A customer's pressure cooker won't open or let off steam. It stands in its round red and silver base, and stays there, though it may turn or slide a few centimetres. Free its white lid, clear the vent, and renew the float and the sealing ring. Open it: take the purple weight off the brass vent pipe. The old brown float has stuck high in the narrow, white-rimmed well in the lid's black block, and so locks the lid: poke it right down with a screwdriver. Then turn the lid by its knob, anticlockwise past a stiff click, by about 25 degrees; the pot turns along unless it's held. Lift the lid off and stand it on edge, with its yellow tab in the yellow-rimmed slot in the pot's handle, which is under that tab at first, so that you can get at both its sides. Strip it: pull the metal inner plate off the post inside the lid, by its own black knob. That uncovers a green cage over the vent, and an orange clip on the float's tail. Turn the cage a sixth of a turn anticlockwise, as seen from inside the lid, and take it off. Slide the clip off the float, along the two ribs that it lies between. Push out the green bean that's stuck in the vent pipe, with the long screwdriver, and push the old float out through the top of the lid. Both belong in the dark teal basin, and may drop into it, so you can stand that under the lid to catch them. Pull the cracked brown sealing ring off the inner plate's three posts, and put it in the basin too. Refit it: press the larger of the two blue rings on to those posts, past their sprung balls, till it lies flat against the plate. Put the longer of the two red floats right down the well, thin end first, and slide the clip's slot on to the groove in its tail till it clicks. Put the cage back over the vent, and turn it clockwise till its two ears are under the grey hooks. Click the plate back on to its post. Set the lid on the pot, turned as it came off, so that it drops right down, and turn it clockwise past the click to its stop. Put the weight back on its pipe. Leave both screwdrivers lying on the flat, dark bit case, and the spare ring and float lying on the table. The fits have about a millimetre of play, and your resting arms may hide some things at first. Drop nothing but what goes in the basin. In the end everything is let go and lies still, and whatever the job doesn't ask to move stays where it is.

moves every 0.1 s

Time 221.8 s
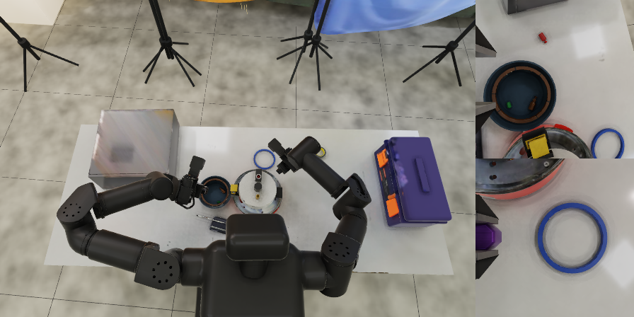C568 R548833374489598514574499567028e594752309 L453796340512594532594500467049e379713286

R498458468499512502490
R495459470499513502490
R493457471500514502490
R489454468500517502490
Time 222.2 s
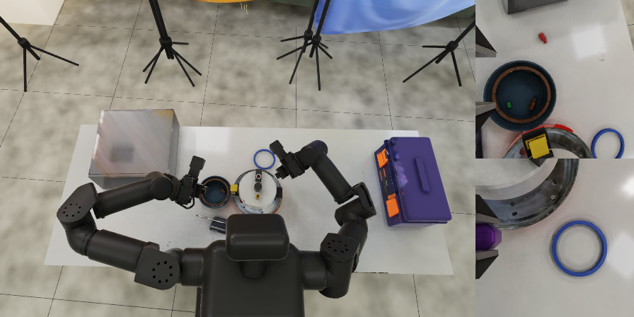C568 R545821364489598515582501557028e597755304 L453796340512594532594500467049e379713286

R485449464499520503490e532488485
R480450459499521502490e534484486
R478458453498520499490e527487488
R475477458498513498490
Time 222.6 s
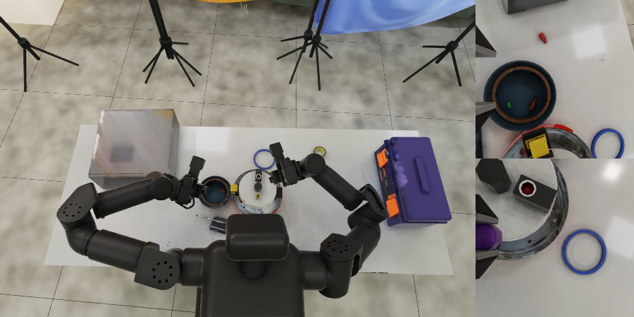C568 R536803350491598519595503532028e606752299 L453796340512594532594500467049e379713286

R473490468500508499490
R475494475500507499490e503488509
R477495478500505499490e502480515
R482496483501504498490
